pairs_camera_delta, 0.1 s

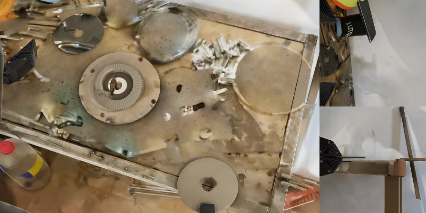R 85 189 670, 7 -91 41, 5 42 91, 2. L -267 -143 697, 44 -67 60, 89 40 -22, 103. Camera 700, -5 -42 -91

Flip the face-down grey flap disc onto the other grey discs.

R: position x=-2 y=-13 z=-18 rotation rx=-0.1 ry=-0.2 rz=+0.0 grip=-2
